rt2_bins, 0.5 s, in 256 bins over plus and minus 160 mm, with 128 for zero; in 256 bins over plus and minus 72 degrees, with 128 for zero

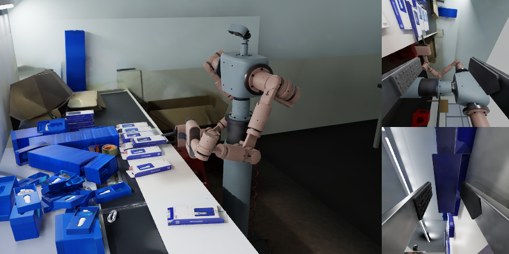R 404 -241 44, 99 11 0, 0 0 -100, 47. L 414 236 283, -16 -99 0, 0 -1 100, 82. Camera 944 1739 874, -32 -88 -34, -94 34 0

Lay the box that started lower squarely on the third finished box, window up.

0 109 127 127 128 128 128 99 128 128 128 128 128 128 0
